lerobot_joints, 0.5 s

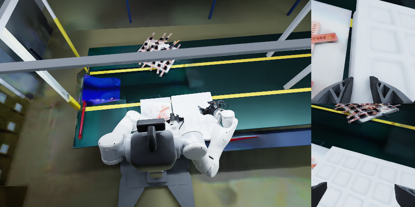R joints -109 -69 137 -114 -6 37 73, 352 -394 229, 74 33 -59, 41 -91 0, 80. L joints 38 -100 27 -73 -105 -38 68, 356 -192 51, 75 -19 -64, 1 -95 31, 19. Camera -184 -21 1330, 46 -1 -89, -5 -100 -2
{"right_j1.pos": -109.3, "right_j2.pos": -68.9, "right_j3.pos": 137.0, "right_j4.pos": -114.3, "right_j5.pos": -5.8, "right_j6.pos": 36.8, "right_j7.pos": 73.0, "right_grip.pos": 100, "left_j1.pos": 38.4, "left_j2.pos": -100.2, "left_j3.pos": 26.8, "left_j4.pos": -73.3, "left_j5.pos": -105.0, "left_j6.pos": -37.9, "left_j7.pos": 67.6, "left_grip.pos": 23}

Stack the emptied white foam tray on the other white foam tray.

{"right_j1.pos": -109.3, "right_j2.pos": -68.9, "right_j3.pos": 137.0, "right_j4.pos": -114.3, "right_j5.pos": -5.8, "right_j6.pos": 36.8, "right_j7.pos": 73.0, "right_grip.pos": 100, "left_j1.pos": 39.3, "left_j2.pos": -101.4, "left_j3.pos": 26.8, "left_j4.pos": -70.9, "left_j5.pos": -105.9, "left_j6.pos": -36.7, "left_j7.pos": 67.3, "left_grip.pos": 0}
